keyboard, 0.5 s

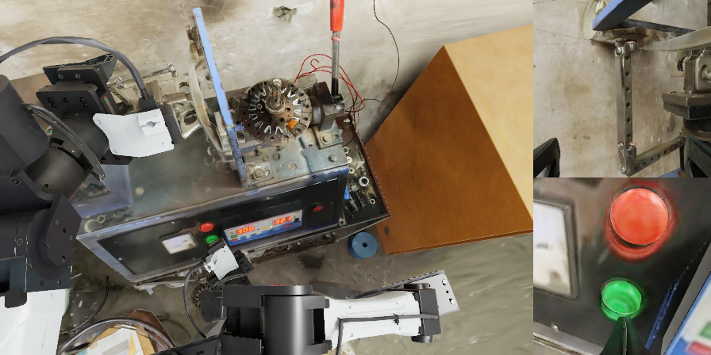R -122 835 63, -48 52 71, 82 -1 57, 0. L -188 375 232, 15 45 88, 12 88 -47, 79. Camera 1015, 0 96 29, 100 0 0

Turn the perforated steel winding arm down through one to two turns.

L> d3 f14 w39 i1
